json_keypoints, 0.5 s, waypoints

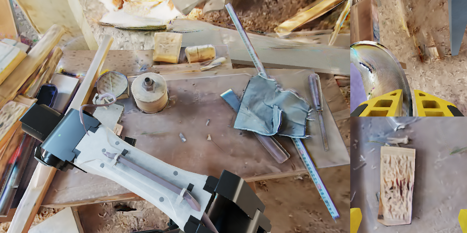R 297 175 99, 36 4 -93, -29 -95 -15, 94. L 89 -46 -52, 23 -62 -75, -91 12 -39, 9. Camera 120 10 645, 40 -2 -92, -4 -100 0
{"right": {"points": [254.3, 170.9, 211.5, 313.3, 229.1, 107.7, 280.5, 121.2, 91.2]}, "left": {"points": [61.0, 28.6, 37.9, 75.7, -44.4, -57.3, 102.6, -48.0, -45.9]}}

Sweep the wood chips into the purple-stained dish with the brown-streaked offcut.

{"right": {"points": [247.8, 187.9, 202.7, 312.2, 242.6, 100.1, 272.3, 137.3, 82.4]}, "left": {"points": [68.9, 24.5, 40.0, 84.2, -51.5, -52.1, 102.4, -54.6, -44.3]}}
